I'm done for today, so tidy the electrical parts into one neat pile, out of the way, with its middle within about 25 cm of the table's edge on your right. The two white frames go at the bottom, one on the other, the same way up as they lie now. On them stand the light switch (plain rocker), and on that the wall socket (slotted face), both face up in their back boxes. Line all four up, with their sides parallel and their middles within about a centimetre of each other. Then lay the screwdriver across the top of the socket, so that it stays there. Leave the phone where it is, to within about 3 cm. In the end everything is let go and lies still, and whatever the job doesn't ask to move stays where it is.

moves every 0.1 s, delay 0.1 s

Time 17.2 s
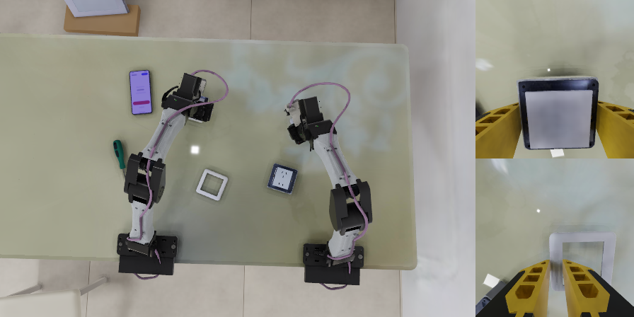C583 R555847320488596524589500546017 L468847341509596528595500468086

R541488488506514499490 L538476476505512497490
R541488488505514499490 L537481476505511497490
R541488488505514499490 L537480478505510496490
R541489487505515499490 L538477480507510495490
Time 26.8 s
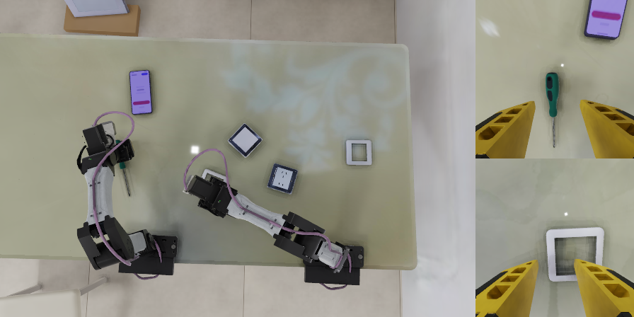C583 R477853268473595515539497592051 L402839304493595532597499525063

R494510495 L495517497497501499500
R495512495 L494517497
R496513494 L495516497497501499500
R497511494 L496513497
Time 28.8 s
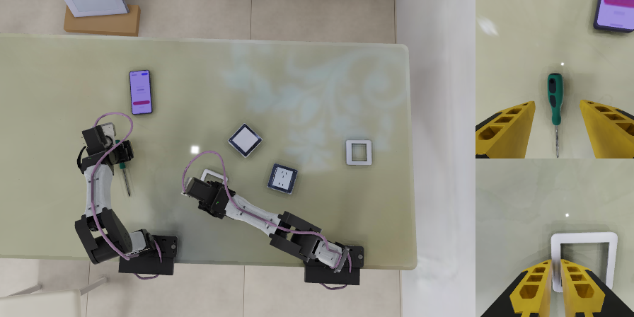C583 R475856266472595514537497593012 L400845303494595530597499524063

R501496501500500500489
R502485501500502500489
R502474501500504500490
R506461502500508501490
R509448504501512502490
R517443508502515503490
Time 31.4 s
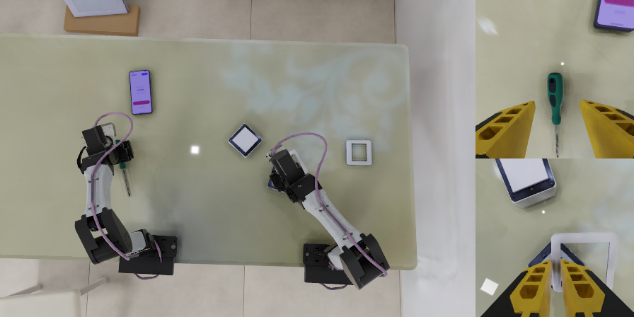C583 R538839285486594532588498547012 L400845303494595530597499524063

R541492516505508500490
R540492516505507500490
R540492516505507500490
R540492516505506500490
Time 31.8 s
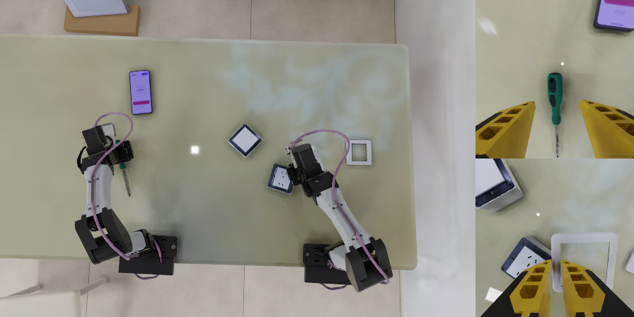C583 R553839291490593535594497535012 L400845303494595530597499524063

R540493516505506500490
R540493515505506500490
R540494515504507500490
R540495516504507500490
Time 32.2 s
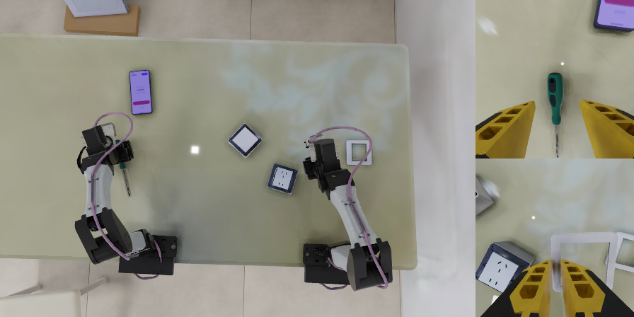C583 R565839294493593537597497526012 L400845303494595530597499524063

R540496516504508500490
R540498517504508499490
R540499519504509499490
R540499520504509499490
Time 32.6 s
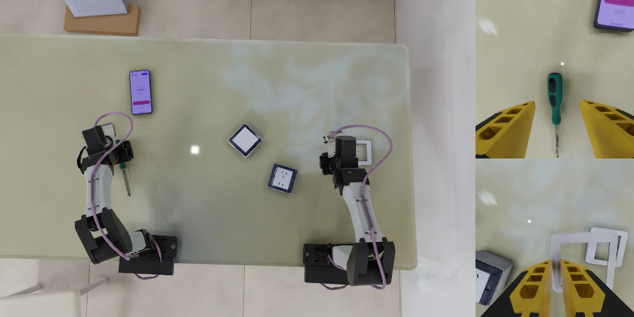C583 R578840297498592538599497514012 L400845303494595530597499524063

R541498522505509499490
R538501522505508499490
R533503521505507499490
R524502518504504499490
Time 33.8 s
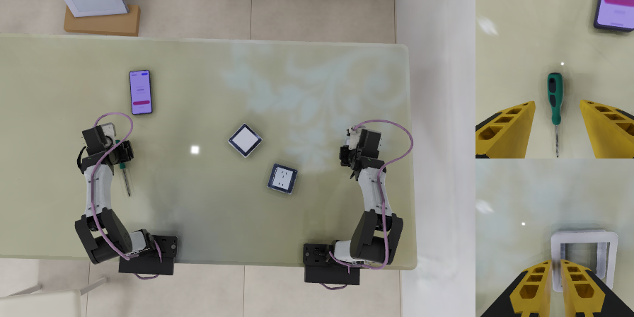C583 R596851303503594534600497499012 L400845303494595530597499524063

R505502506
R505500506
R505497506
R505495506
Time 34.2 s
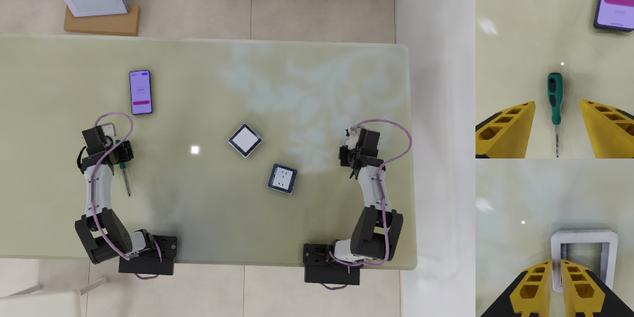C583 R596853303502595532600498500012 L400845303494595530597499524063

R505495506
R505495505
R505496505
R505496505
R504496505
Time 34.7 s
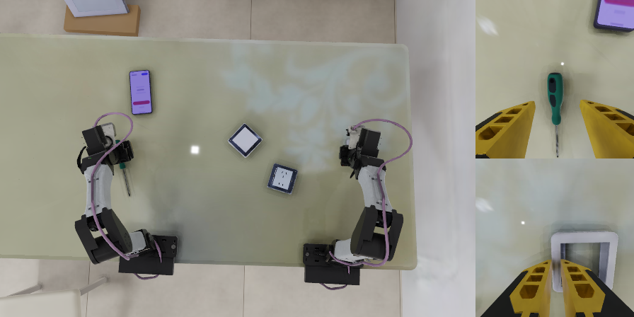C583 R597853303503594533600497500012 L400845303494595530597499524063

R502497503
hold
hold
hold
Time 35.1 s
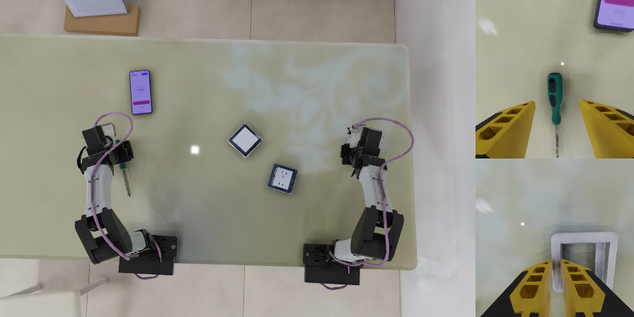C583 R597852304503594535600497500012 L400845303494595530597499524063

R500505498498501501490
R500508497497501501490
R500510496496501501490
R499509497497501501490
R499506498
R499506497498501501490
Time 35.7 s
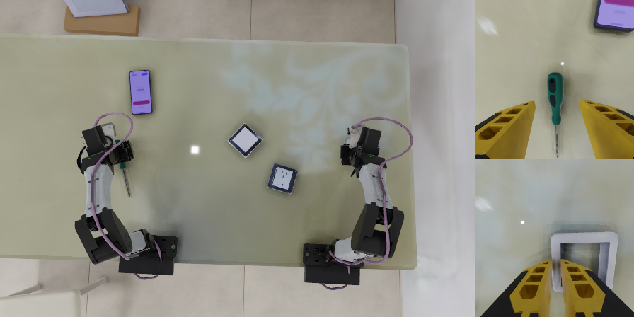C583 R597854304503595532600497500012 L400845303494595530597499524063

R499506497
R499506497
R499505497498500501526
R499504497498500501526
R499500498499500501520
R500493500501500500500
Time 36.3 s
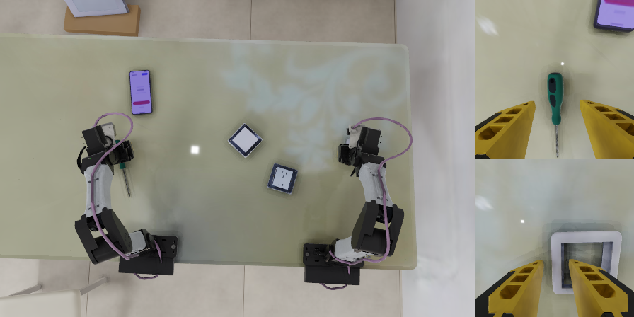C583 R597855304502595531600497500036 L400845303494595530597499524063

R499481501502499500500
R498470500502497500500
R489462501503493500500
R479457502504489500500
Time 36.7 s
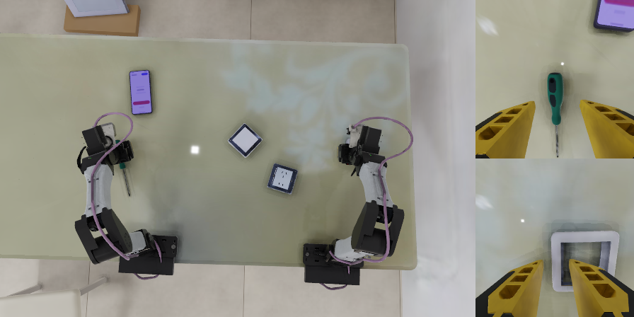C583 R597853304502595531600497501037 L400845303494595530597499524063

R467466501503487500540
R456476499502486500540
R452484498501486501537
R454485499502488501518
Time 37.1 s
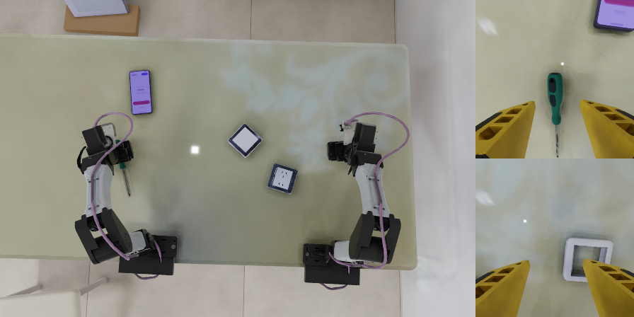C583 R589845306499594534599496513080 L400845303494595530597499524063

R456484500503490501509
R456482502503490501500
R456480503504491501500
R457480504504491501500
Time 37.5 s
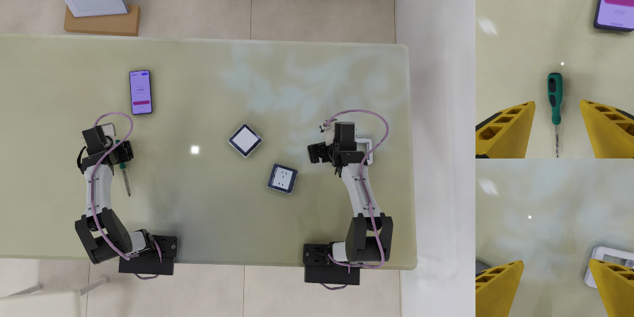C583 R573843307493594534596497528093 L400845303494595530597499524063

R458482503504492501500
R459483503503492501500
R459485503503492501500
R458487502502493500500
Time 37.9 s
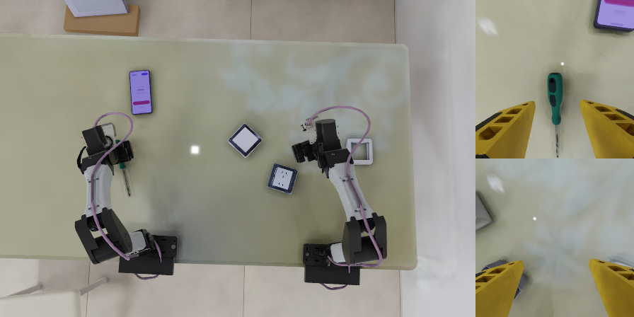C583 R561840309488592537593497538093 L400845303494595530597499524063

R458491501501493500500
R459493500500493500500
R460493501500494500500
R460493501500494500500
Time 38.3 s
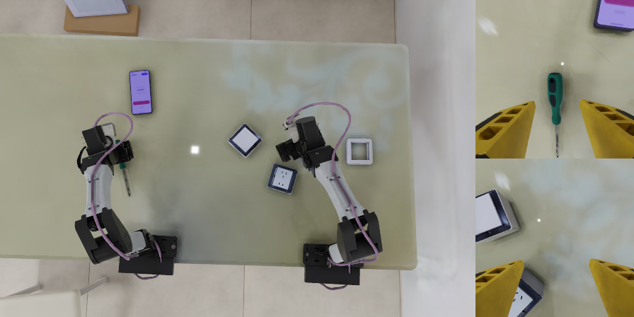C583 R547837311483591538588497547093 L400845303494595530597499524063

R459493501501493500500
R459494500501492500500
R459494500501491500500
R459495501501491500500
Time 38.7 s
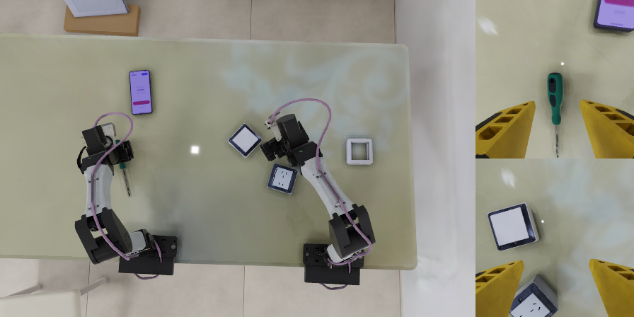C583 R533836312479590537583497556093 L400845303494595530597499524063

R459496501501490500500
R458497500501489500500
R459499499501488500500
R462500498501489499500
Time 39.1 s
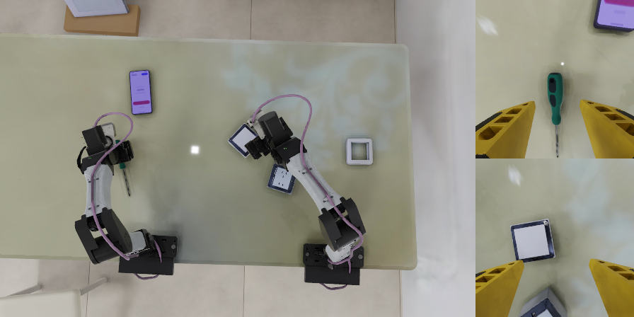C583 R520836314474589537577496563093 L400845303494595530597499524063

R471499497501491499500
R477504496499493499500
R482507495498495498500
R484509495497495498500
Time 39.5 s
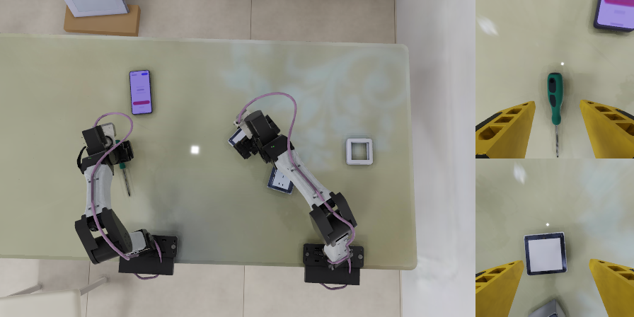C583 R511837316472589535572495569093 L400845303494595530597499524063

R486508494497496498500
R489507493498496498500
R492505494498497499500
R493506494498498499500
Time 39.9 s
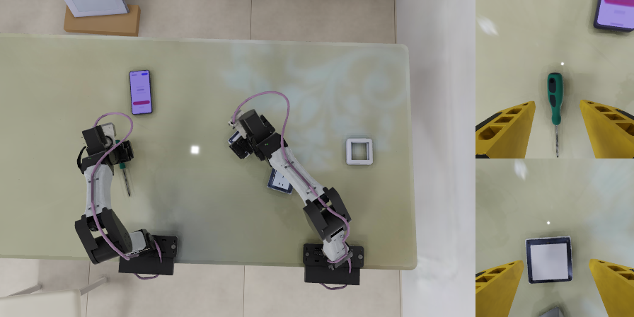C583 R509841315473591532570495571093 L400845303494595530597499524063

R493506495498498499500
R492506494497498498500
R492504494498498499500
R493501494
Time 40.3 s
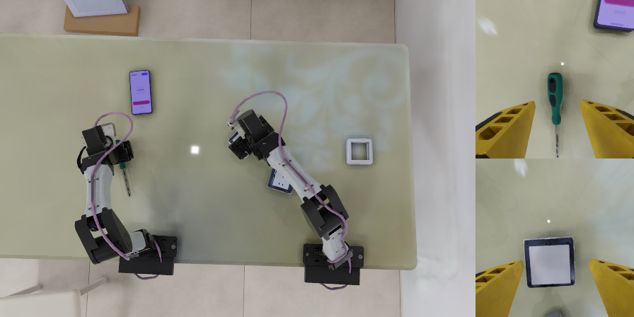C583 R508844316474592531570496571093 L400845303494595530597499524063

R495499494
R496499494
R496498494
R496498494
R496499495
R497498496
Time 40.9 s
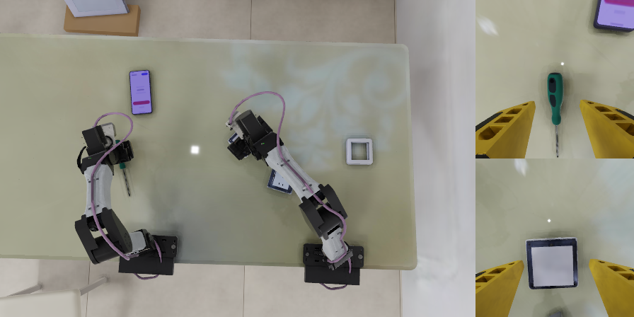C583 R507844315474592530569496572093 L400845303494595530597499524063

R499498498
R500498500
R500498501
R500498501
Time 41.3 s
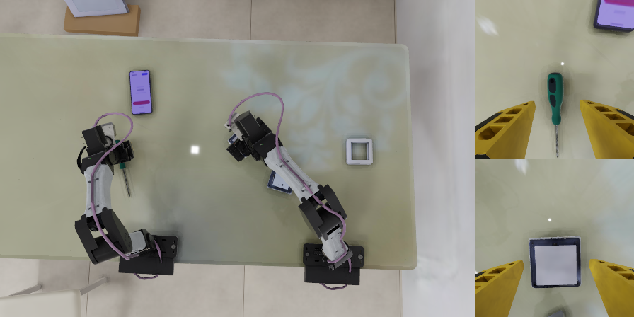C583 R507844314474592529569496573093 L400845303494595530597499524063

R500498501
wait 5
R501504500499500499500 L499507499
R501509499 L498514498
R502515499497500498500 L498521498
R503522497496500497500 L499528495
R503527497495500496500 L499529494
R504528496495500496500 L499526495
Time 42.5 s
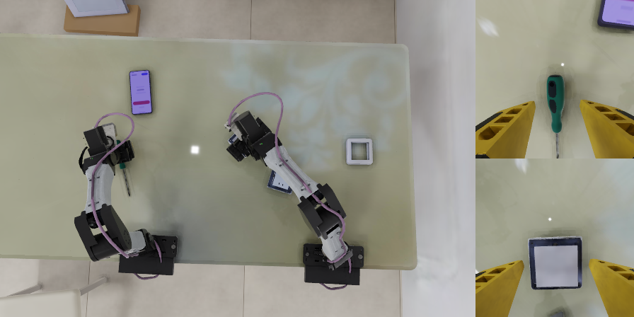C583 R507847313475593527569497573093 L400850303494595530597499524063

R503522497496500497500 L498521497
R503516498497500498500 L499517497
R502511499 L499513496499499500460
R502510499 L499511495499499500460
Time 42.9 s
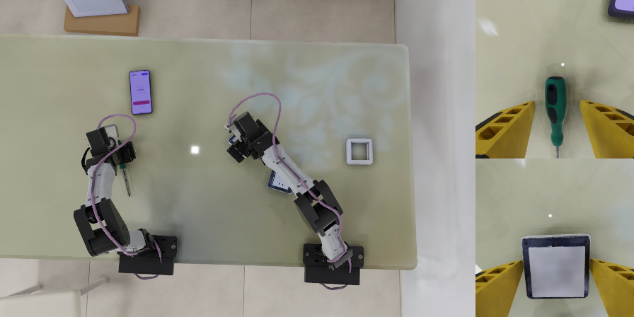C583 R507850313477594525568498573093 L400854304493595531597499524044

R502510499 L500510494498499500465
R502510499 L500510493498500500481
R502510499498501498477 L500507493498500500481
R502510499498501498477 L500504493498499500481
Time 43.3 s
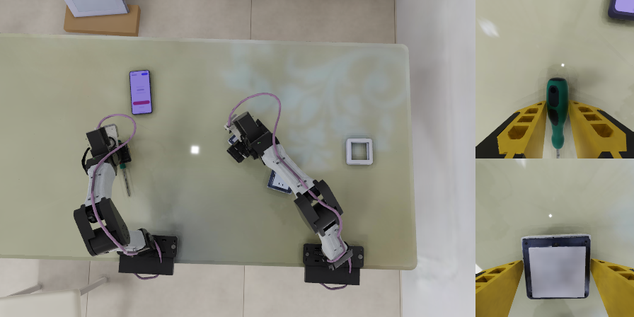C583 R507851313477594525568498573090 L400854304493595531597499524029

R502507499499500499485 L501492493498500499490
R502506499499500499485 L503481492
R503494498499502499485 L514474490499502498490
R503483498499504499490 L523468491501503498490
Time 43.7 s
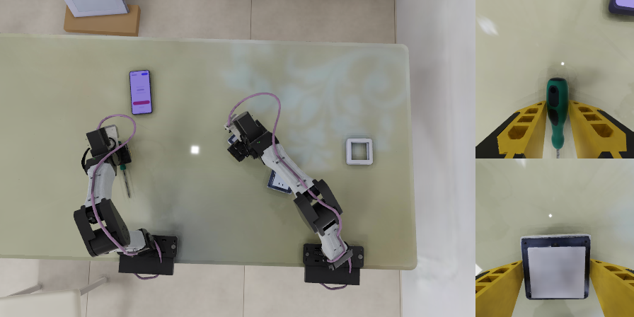C583 R507851313477594525568498573086 L400853303494595530597499524029

R508470498500507499490 L534473492502503498490
R511458499501510500490 L543483491502502498490
R520451500503513501490 L546494487500501497490
R527444501505514502490 L544500481499499497490
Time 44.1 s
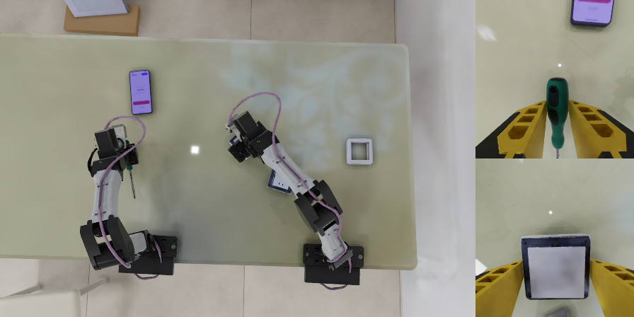C583 R509849311480596521571499570086 L411845302497594534598497518029

R535447501507515503490 L541500482499498497490
R545458501506515502490 L539498484500498498490
R551474498504515501490 L539497486501498498490
R550483498504513500490 L538498486
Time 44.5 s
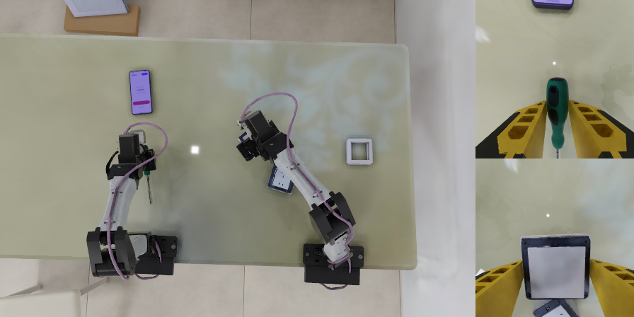C583 R518837311481594527579499561086 L426845298501594533599494514029

R548486498505512500490 L538498485501497499490
R545483501507511501490 L537498485501497499490
R543480504508511502490 L536498485501497499490
R543479505509511502490 L536498486501496499490
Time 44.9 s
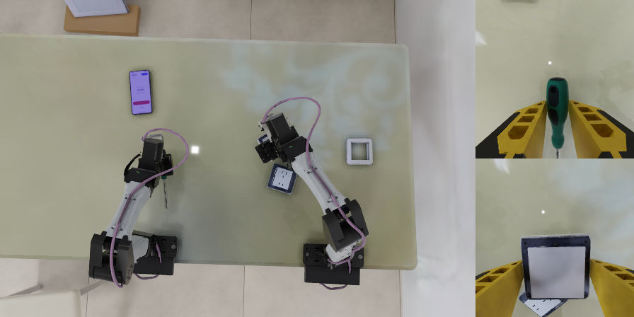C583 R533838308486595527586498551086 L440844294505594534599492510029

R544480505509511502490 L535499486500496499490
R544482503509510501490 L535499487500496499490
R544483503509510501490 L534498488501495500490
R543483502508509500490 L535498490501495500490
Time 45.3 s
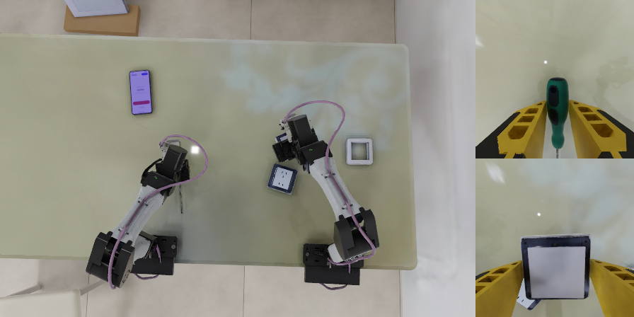C583 R548836307489595530592498540086 L454844290507594534599490507029

R543483503508508500490 L537497493502496499490
R543484502508507500490 L537495495502496499490
R544486501508506500490 L537495495503496499490
R544486500508506500490 L538495495503497499490
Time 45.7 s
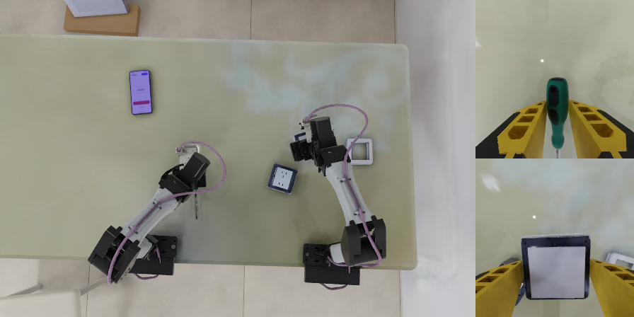C583 R564835307494594533596497528086 L469844285510594534599488504029

R543487501508506500490 L538497494503497499490
R541487501508506500490 L538497495503497499490
R541488501508506499490 L538499496503497499490
R541489500508507499490 L539500496503497498490
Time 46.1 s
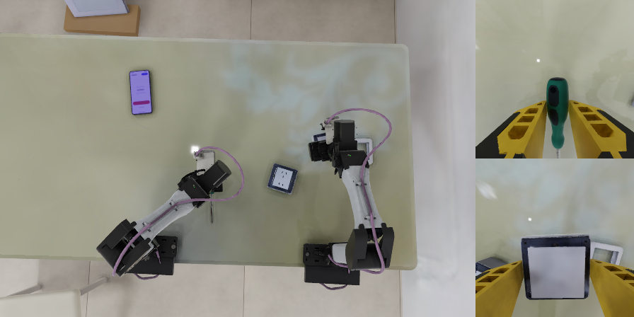C583 R577835306497594535598496520086 L481845282511593534599487502029

R542490500508508499490 L531508496501497502490
R542491501508508499490 L524516495500497505490
R542492501508508499490 L511519498499496507490
R541493501508507498490 L501518499499496507490
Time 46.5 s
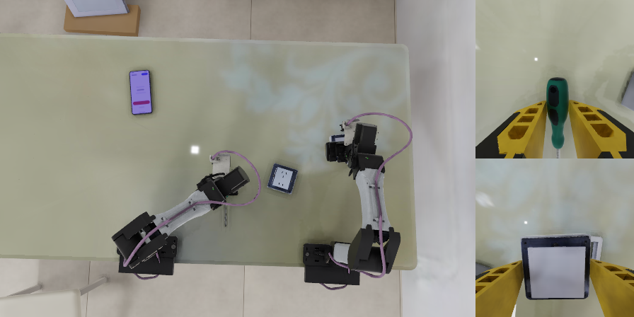C583 R591836305501593537600496509086 L492849279510594532599489501029

R538498502507506498490 L497508501500497505490
R532502503506505498490 L498501503502497503490
R523503504505503499490 L499497503502498502490
R515509504502501500490 L498497503502498502490
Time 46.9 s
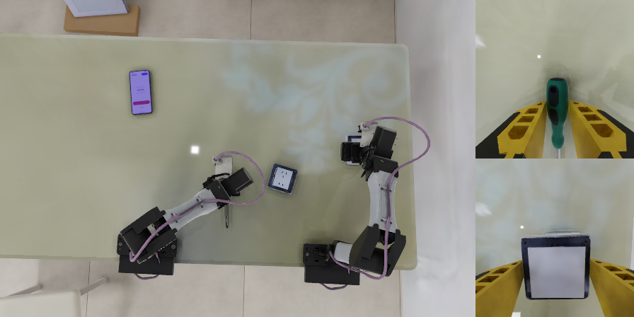C583 R603837304506592539600494499086 L492853279506595530600493503029

R510512503 L498498502502499502490
R507512503500499500490 L498498502502499503490
R507509503 L498498502502499502490
R506506503501499500490 L498499501
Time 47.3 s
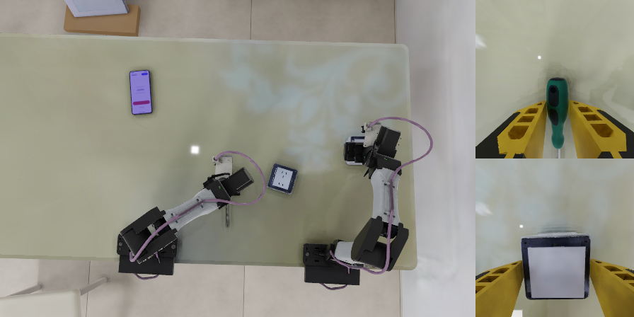C583 R605842304505593536600496499086 L492853279505595531600493504029

R505504503 L498500500
R504504502501500500490 L498501499
R503504502 L499501499
R503505502500500500490
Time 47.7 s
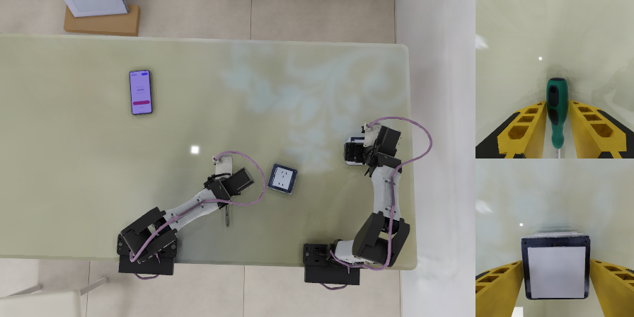C583 R606845304504594535600496499086 L492852279504595532600494504029

R503502502
R503500502
R503496503
R503496502
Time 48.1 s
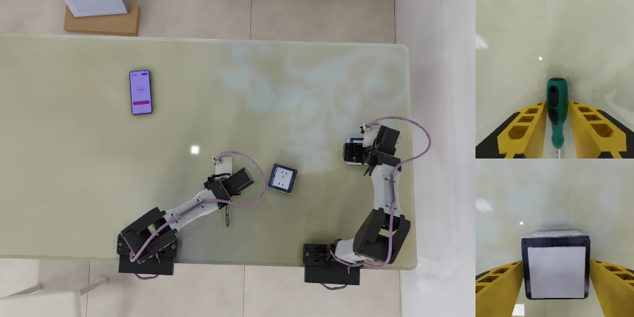C583 R606847304503594533600497499086 L492852279504595532600494504029

R503496502
R503496502
R503496502
R502496502
R501497502
R501497501
R500497500
